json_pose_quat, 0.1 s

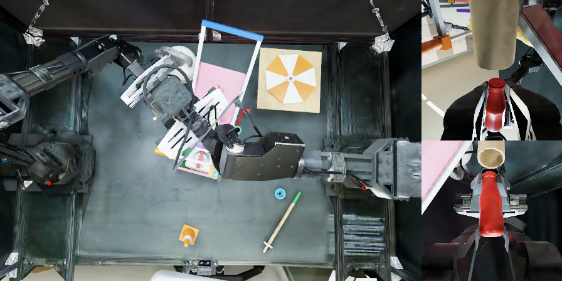R 129 78 324, 54 53 -65, -71 71 -1, 25. L 136 80 252, -70 -71 0, 71 -70 0, 16. Camera 11 3 855, 8 -1 -100, 1 -100 2
{"right": {"position": [0.129, 0.078, 0.324], "rotation": [0.386, -0.349, 0.840, 0.155], "gripper": 0.025}, "left": {"position": [0.136, 0.080, 0.252], "rotation": [0.275, 0.653, 0.274, -0.651], "gripper": 0.016}}

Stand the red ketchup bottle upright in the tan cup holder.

{"right": {"position": [0.129, 0.079, 0.325], "rotation": [0.387, -0.349, 0.839, 0.156], "gripper": 0.044}, "left": {"position": [0.136, 0.080, 0.251], "rotation": [0.275, 0.652, 0.274, -0.651], "gripper": 0.004}}
